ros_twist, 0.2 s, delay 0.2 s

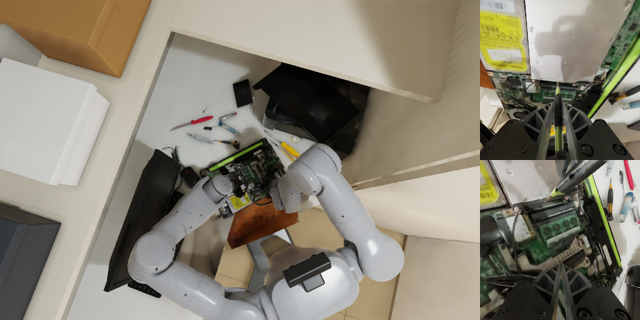R 357 -65 35, 55 9 -83, 80 -36 48, 0. L 381 21 80, 10 -47 -88, 98 19 1, 13. Camera 245 88 1309, 16 -7 -98, -42 -91 0

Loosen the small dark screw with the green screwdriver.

right_twist: {linear: {x: 0.000, y: 0.000, z: 0.000}, angular: {x: 0.00, y: 0.00, z: 0.00}}
right_gripper: {position: 0.000}
left_twist: {linear: {x: -0.002, y: -0.001, z: 0.049}, angular: {x: 0.00, y: 0.00, z: 0.00}}
left_gripper: {position: 0.000}
